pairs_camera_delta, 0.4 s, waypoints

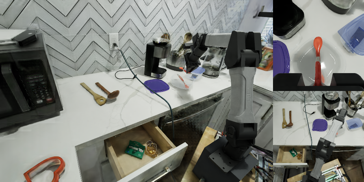R 350 -127 890, -12 40 91, 98 -8 17, 13. Camera 474, 5 -84 -53

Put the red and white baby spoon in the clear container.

position x=-10 y=+8 z=+8 rotation rx=-1.8 ry=-3.6 rz=-1.5 grip=-13
